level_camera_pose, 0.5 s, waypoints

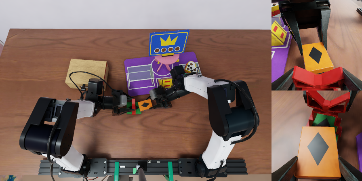R 75 737 209, -82 52 -24, -28 1 96, 44. L -9 710 198, 97 26 1, 1 0 -100, 50. Camera 793, 1 94 35, 100 -1 0
R519684302418552476472501596044 L498677299597526501501500400050

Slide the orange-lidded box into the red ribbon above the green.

R519686302419554476472501596000 L498677300597526502502500400008
